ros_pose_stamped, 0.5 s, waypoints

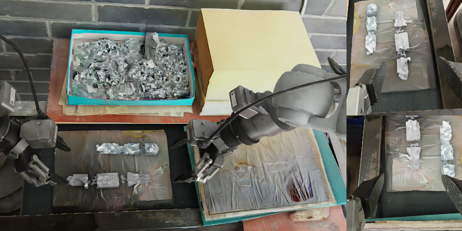R 492 51 105, 0 57 -82, 100 0 0, 74. L 487 263 118, -1 -57 -82, -100 1 1, 64. Camera 150 205 866, 50 -18 -84, -10 -98 15
right_pose: {position: {x: 0.4917, y: 0.0508, z: 0.1054}, orientation: {x: -0.677, y: -0.674, z: -0.209, w: 0.211}}
right_gripper: {position: 0.0744}
left_pose: {position: {x: 0.4870, y: 0.2633, z: 0.1177}, orientation: {x: 0.672, y: -0.677, z: 0.210, w: 0.216}}
left_gripper: {position: 0.0640}

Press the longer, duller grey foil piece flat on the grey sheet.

right_pose: {position: {x: 0.4880, y: 0.0354, z: 0.1223}, orientation: {x: -0.678, y: -0.672, z: -0.211, w: 0.212}}
right_gripper: {position: 0.0896}
left_pose: {position: {x: 0.4851, y: 0.2979, z: 0.1303}, orientation: {x: 0.673, y: -0.675, z: 0.213, w: 0.215}}
left_gripper: {position: 0.0904}
